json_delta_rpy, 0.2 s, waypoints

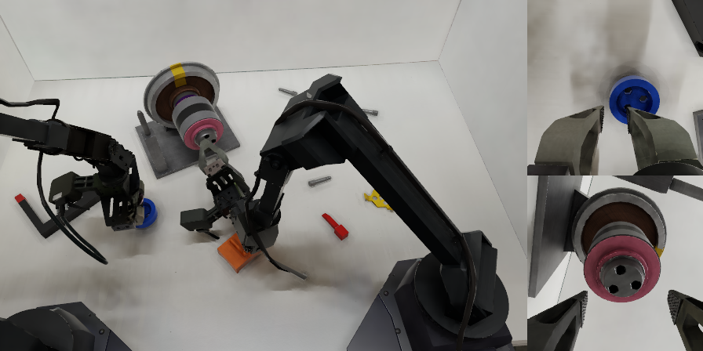R 355 34 112, 95 31 1, -10 27 96, 68. L 273 198 53, 0 0 -100, 100 1 0, 24. Camera -119 -3 715, 56 -8 -83, -15 -99 -1

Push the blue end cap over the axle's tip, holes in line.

{"right": {"position": {"x": 0.0, "y": 0.1, "z": -0.1}}, "left": {"position": {"x": 0.0, "y": 1.9, "z": -8.8}, "rotation": {"roll": -0.2, "pitch": 0.1, "yaw": 0.3}, "grip": 0.34}}
